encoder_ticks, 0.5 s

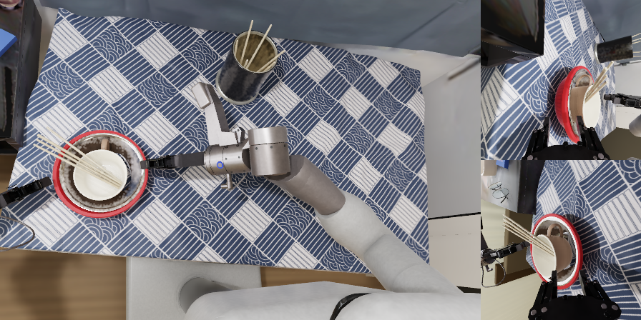R joints 27 11 -50 -102 118 42 -59, 325 162 99, 7 74 -67, 20 -67 -72, 35. L joints 65 65 -38 -96 -94 45 -40, 291 382 65, 48 -70 -52, 4 -58 82, 43. Camera 152 181 840, 23 -26 -94, -6 -97 25
2361,2178,1477,890,3396,2520,1380,35,2789,2787,1618,958,982,2564,1592,43

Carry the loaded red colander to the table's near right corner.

2355,2197,1493,909,3482,2490,1354,35,2789,2787,1618,958,982,2564,1592,43
